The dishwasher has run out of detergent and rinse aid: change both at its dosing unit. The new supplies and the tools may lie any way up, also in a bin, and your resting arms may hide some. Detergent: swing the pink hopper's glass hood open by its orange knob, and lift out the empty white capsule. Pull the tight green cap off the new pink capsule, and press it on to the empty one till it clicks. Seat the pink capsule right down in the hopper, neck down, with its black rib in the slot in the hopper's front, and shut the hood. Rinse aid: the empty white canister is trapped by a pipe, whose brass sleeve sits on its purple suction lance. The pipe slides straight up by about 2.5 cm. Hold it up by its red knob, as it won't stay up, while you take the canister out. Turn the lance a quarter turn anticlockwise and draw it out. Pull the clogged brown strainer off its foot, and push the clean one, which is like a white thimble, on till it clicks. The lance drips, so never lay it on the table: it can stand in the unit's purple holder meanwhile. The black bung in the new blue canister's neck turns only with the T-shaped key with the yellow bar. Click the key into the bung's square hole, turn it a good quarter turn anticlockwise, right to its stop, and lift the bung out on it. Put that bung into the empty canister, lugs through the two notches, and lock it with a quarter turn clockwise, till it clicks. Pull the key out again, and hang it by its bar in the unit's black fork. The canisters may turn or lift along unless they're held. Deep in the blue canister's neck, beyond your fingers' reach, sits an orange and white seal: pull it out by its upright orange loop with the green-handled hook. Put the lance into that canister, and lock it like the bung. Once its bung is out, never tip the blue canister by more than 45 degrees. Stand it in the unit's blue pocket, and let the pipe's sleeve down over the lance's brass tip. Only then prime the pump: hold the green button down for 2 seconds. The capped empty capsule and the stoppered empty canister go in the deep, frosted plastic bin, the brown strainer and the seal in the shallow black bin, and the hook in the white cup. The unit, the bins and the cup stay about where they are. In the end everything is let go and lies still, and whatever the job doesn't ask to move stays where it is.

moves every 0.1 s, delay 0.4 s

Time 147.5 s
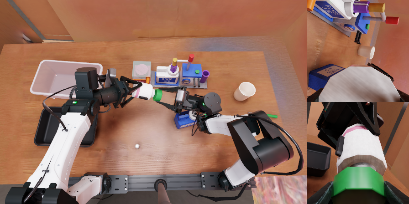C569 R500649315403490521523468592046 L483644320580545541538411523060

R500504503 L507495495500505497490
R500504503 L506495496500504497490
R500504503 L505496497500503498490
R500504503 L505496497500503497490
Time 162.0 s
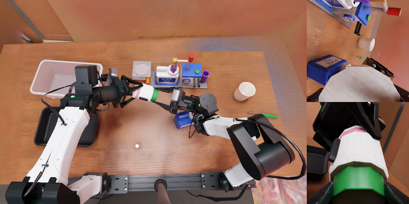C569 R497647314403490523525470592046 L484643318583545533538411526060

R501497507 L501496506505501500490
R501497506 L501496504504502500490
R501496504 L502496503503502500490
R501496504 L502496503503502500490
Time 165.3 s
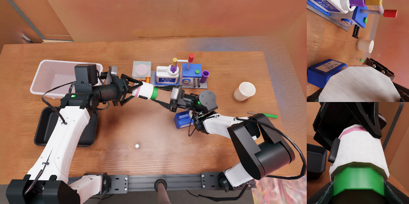C569 R496647316403492524525469592046 L484643320583544535539410521060

R504512500495501498490 L492494507503496502490
R504512500495501498490 L492494507503496502490
R505512500496501498490 L492494507503496502490
R505512499496501499490 L492493507503496502490
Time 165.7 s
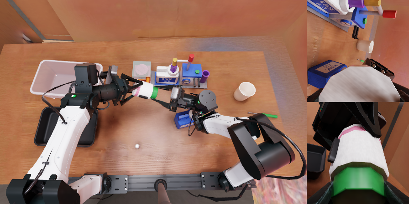C569 R496647317403492524526468591046 L484643321583544535539410520060

R505512499496501499490 L492493507503496502490
R505512500496501498490 L492493507503496502490
R505512500496501498490 L492493507503496502490
R505512499496501499490 L492493507503496502490
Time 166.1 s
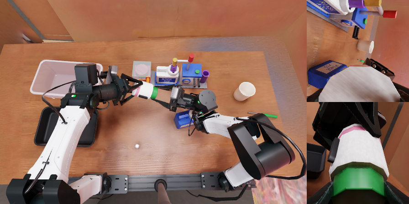C569 R496647317403492524526469591046 L484643321583544535539410520060

R505512500496501499490 L492494506502496501490
R505513499495501498490 L493494506502496501490
R505513499495501498490 L494495505502496501490
R505513499495501498490 L494496505502496501490
R505513499495501498490 L494496505501496501490
R505514499495501498490 L494497504501496501490
R505514498495501498490 L494497504501496501490
R505514498495501498490 L494497504501496501490
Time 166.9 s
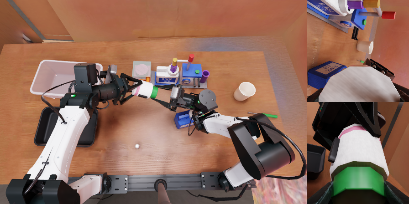C569 R496647317403492525526468591046 L483642321583543536539410519060

R505514498495501498490 L494497504501496501490
R505514498495501498490 L494497504501496501490
R505514497495500498490 L495497502500497501490
R503513495495499498490 L499498500
R502510496496499499490 L504500497
R502508498497501499490 L506501494498503499490
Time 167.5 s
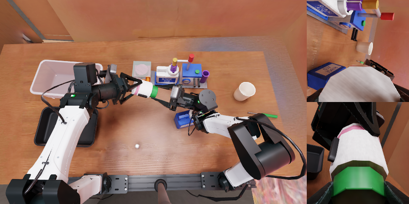C569 R497647318404492526527468591046 L483642322582543537539410519060

R502508499497501499490 L507501494498503499490
R502508499497501499490 L507501493498503499490
R502507499 L507502493498503499490
R502507499 L508501493498504498490
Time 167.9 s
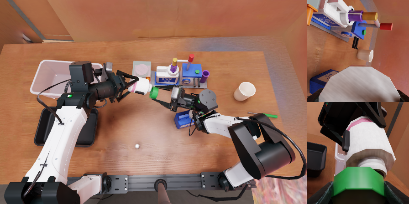C569 R497648317403493525525470592046 L480641324579544542540410519060

R502507499 L508501492498504498490
R502507499 L508501492498504498490
R502506502499498502490 L504500496499502499490
R502506504499495504490 L500500499500501500490
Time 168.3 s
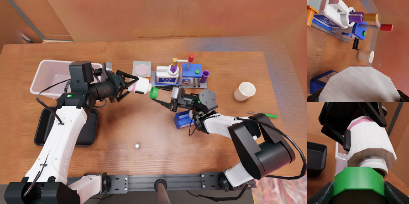C569 R497648317403493525525470592046 L480641324579545542540411519060

R503508510498493505490
R502507514497493506490 L504500497
R501504510497495504490 L507501495499503499490
R501505505496497502490 L508501494499503498490
R500500504498499502490 L508501494499504498490
R500496507500501502490 L508502493498504498490
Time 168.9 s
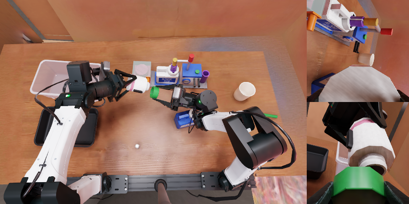C569 R497649318403488519522467592046 L478641325577545545541411520060

R500497508 L508502493498504498490
R500499507 L508502493498504498490
R501501506 L508502493498504498490
R501501506 L508503493498504498490
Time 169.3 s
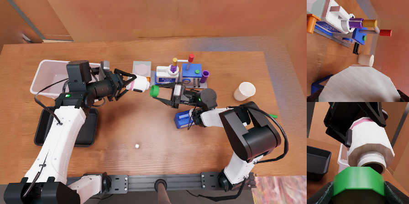C569 R497649319402487516519468593046 L478640326577545545541411519060

R501502505 L508502493498504498490
R501502505 L508502493498504498490
R501502505 L508502493498504498490
R501502506 L508502493498504498490
R501502505 L508502493498504498490
R501502505 L507502493498503498490
R501502505 L505502495499503499490
R501502505 L504502496
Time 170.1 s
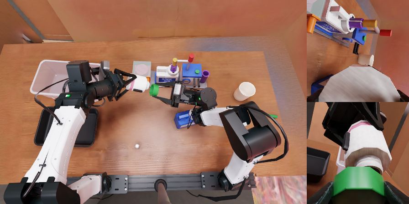C569 R497648320402486516519467593046 L478640326577545545541411519060

R501502505 L504502496
R501502505 L504502497
R501502505 L504502497
R501501505 L504502497
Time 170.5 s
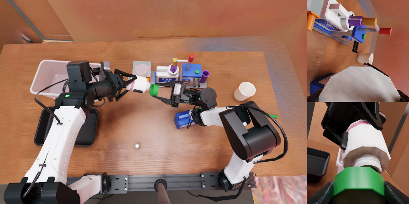C569 R497648320402486515519468593046 L478640325578544544540410519060

R501500504 L504502497
R501500503 L504502497
R501500502 L503502497
L502502498
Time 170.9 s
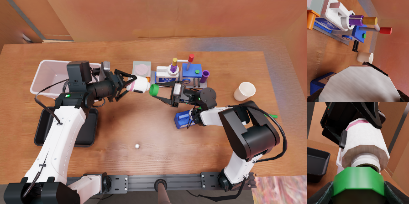C569 R497648320402486516520468593046 L478641325578545544540410520060

L501502499
L501502499
L501502499
L501502499
